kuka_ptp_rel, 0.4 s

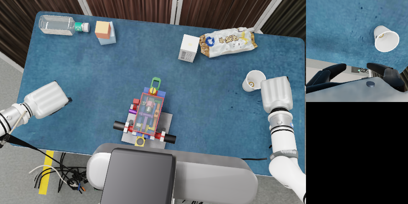R joints 36 -47 27 -112 -18 41 -77, 459 -373 207, 7 -25 -96, 96 27 0, 36, tips -10 71 130, -9 129 136, -15 88 81, -33 87 76, -52 92 73. L joints 7 -80 -98 -102 -114 53 248, 336 303 201, 1 0 -100, 72 -70 1, 0, tips -8 90 130, -5 113 139, 6 89 89, 23 90 84, 42 97 82. Camera 197 -20 1105, 21 3 -98, 13 -99 0

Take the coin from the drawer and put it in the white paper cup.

R: GRIP(42.2)
L: PTP_REL {A1 0.14, A2 0.17, A3 0.20, A4 -0.40, A5 0.31, A6 -0.38, A7 -0.94}
L: GRIP(45.3)
L: SET_thumb({thumb_x 0.2, thumb_y -21.4, thumb_z 7.7})
L: SET_index({index_x -0.5, index_y 15.4, index_z 6.4})
